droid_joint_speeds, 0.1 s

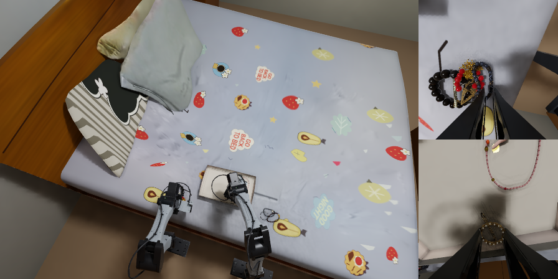R joints 31 113 85 -56 0 45, 336 -27 66, 9 6 -99, -24 -97 -8, 36. L joints 9 69 38 -51 -1 91, 197 265 57, 14 3 -99, -98 -15 -14, 15. Camera 42 16 1375, 41 13 -90, 31 -95 0

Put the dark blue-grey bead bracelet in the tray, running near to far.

[0.00, 0.03, -0.07, 0.11, 0.00, 0.00, 0.67, 0.04, 0.07, -0.06, 0.13, 0.05, 0.04, 0.85]
